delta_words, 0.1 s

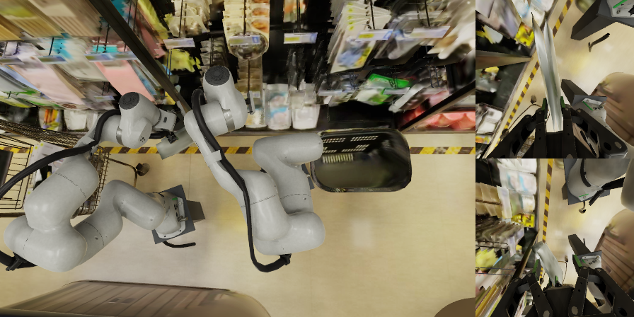R -160 1003 352, -11 99 -4, 23 -1 -97, 76. L -395 1109 329, 8 99 -6, 56 -10 -82, 31. Camera 1687, -10 98 20, 99 10 0

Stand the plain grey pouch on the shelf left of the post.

R away 5 tipaway 1 close 1 L left 17 down 29 near 1 tipnear 4 ccw 7 tipleft 2 close 31
